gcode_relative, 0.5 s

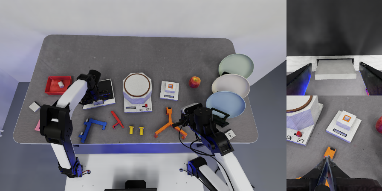R 244 -217 210, 67 24 -70, 33 -94 0, 0. L 367 220 40, 0 0 -100, 23 -97 0, 69. Camera -1 -6 942, 41 -4 -91, -2 -100 3

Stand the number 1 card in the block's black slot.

T2 G91 G1 X-4.4 Y31.5 Z46.5 A-3.0 B1.1 C9.7 S69.8
